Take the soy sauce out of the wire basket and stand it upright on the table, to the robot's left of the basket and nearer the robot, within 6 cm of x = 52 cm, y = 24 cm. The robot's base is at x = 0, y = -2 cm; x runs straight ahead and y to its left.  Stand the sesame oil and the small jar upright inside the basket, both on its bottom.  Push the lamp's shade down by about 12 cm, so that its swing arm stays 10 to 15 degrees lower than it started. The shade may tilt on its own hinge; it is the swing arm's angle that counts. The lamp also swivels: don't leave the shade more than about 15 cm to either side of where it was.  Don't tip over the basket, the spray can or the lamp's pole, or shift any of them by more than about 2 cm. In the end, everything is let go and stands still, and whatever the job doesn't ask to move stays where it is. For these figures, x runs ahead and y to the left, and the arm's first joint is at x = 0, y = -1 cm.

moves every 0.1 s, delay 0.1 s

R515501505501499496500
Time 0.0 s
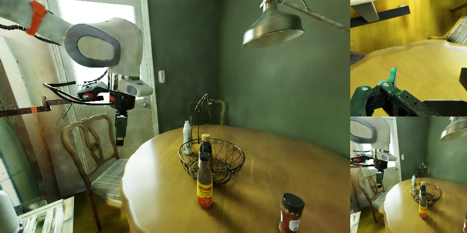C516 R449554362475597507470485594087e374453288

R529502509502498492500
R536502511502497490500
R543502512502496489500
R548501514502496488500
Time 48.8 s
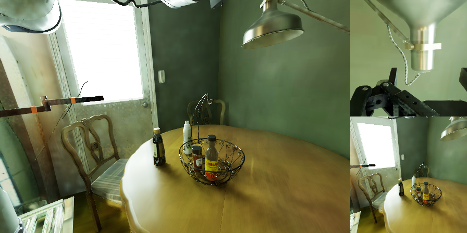C516 R583433404586519548450510586087e433462329

R544504527501500496500
R536502524
R527499520
R515496514
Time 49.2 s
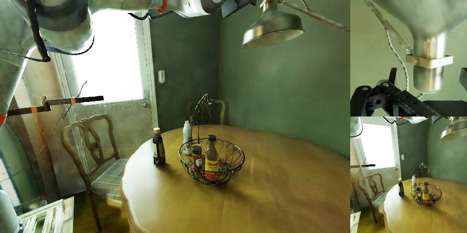C516 R595436409587516547451512586087e444472335

R507494511
R501494509
R498495508
R497497507
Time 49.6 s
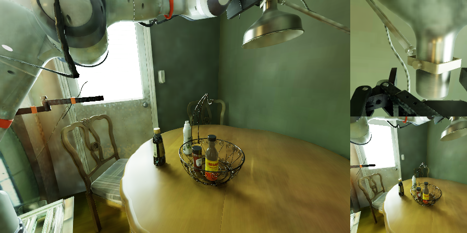C516 R597434411587514547451513586087e449478337

R498499506
R498500504500500502460
R500501502500501502460
R500501500500501501460
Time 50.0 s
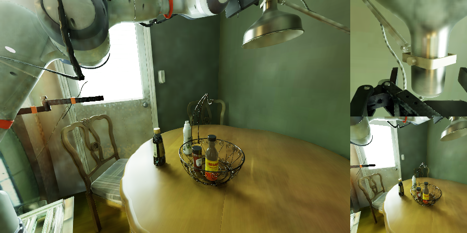C516 R596434413586516549450511586075e450479337

R501501498499501500460
R501501498499501500460
R501500498499501500460
R500500500499501500460
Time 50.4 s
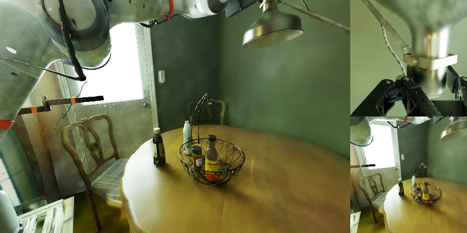C516 R596434412586516548450511586048e450479337

R500500500499501500460
R500500500499500500460
hold
hold
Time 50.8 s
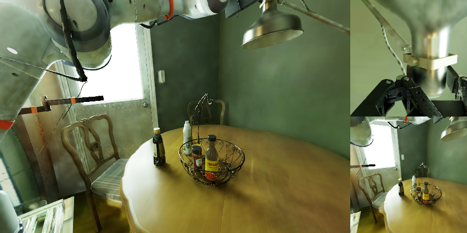C516 R596434412586516548450511586048e450479338

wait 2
R494511500499500497490
R489522501499500495490
R483536501498500492490
R478550502497500492490
R478550501496499495490
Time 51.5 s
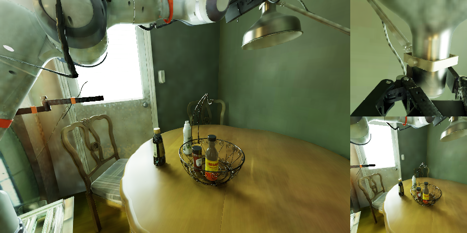C516 R595437413588507547453514587048e447476338

R477555500496499496490
R477556499495499497490
R478555498495499498490
R482548498495499500490
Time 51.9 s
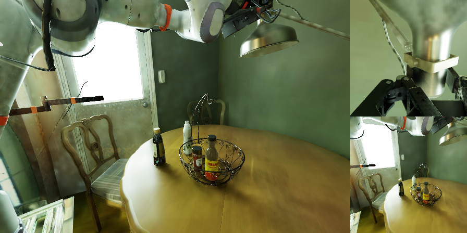C516 R592445414588500547454519587048e444472336

R484545498495499500490
R485542497495500501490
R486540497496500501490
R487538497496500501490
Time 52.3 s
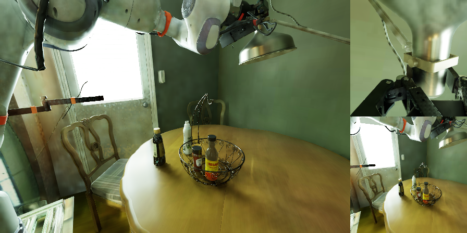C516 R589451414588498547454521586048e443471333

R488536497496500501490
R489534497496500501490
R489533497496500501490
R490532497496500501490
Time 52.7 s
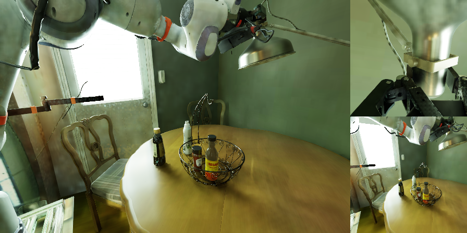C516 R588455415588496547455522586048e443470332

R490530497496500502490
R491527497496500502490
R492524497497500503490
R493523496497500503490
